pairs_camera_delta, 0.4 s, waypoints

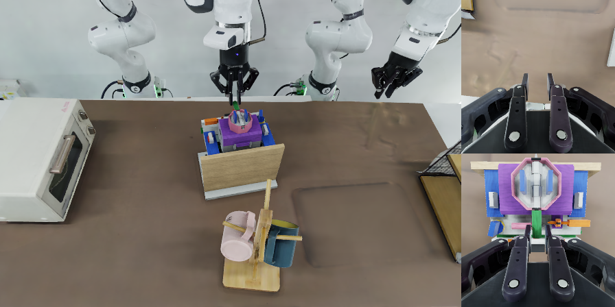R 12 -154 826, 2 77 64, -98 15 -15, 20. L 443 -175 835, -2 58 81, -99 9 -9, 28. Camera 884, 2 -58 -81

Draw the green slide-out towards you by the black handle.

R: position x=-5 y=-49 z=-1 rotation rx=-8.6 ry=+1.4 rz=+2.7 grip=+1 | L: position x=+0 y=+0 z=+0 grip=-1
